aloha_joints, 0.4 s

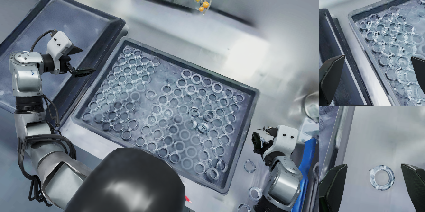R joints -40 -37 -9 1 18 71 28, 369 -237 75, 68 18 -72, 21 -98 -4, 61. L joints -19 67 38 14 -9 46 -78, 281 367 166, 72 -34 -60, -41 -91 2, 82. Camera 102 -3 710, 28 16 -94, 50 -87 0
[-0.331, 1.168, 0.669, 0.241, -0.156, 0.807, -1.370, 1.00, -0.706, -0.648, -0.156, 0.015, 0.315, 1.235, 0.494, 0.74]

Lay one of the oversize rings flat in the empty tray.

[-0.331, 1.168, 0.669, 0.241, -0.156, 0.807, -1.370, 1.00, -0.670, -0.632, -0.174, 0.041, 0.291, 1.193, 0.458, 0.75]
